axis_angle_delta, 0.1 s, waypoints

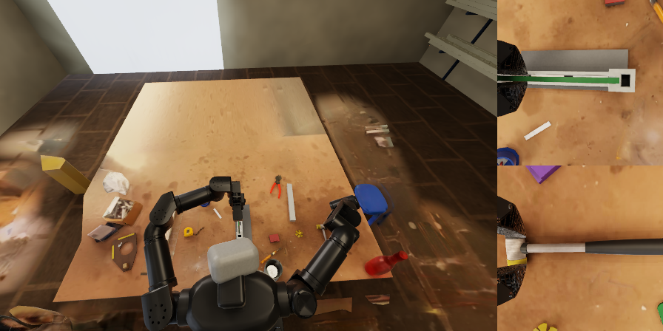R 379 -586 86, 0 17 -99, 1 99 17, 32. L 463 -14 265, 9 1 -100, -3 100 0, 5. Camera -49 -51 1307, 63 -3 -78, -6 -100 -1

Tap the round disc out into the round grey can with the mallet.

right position: 0.0 0.0 0.0; rotation: -0.83 0.28 0.49 0.3; gripper: 3.3
left position: 0.1 0.0 -1.2; rotation: 0.65 0.74 -0.17 0.2; gripper: 0.0
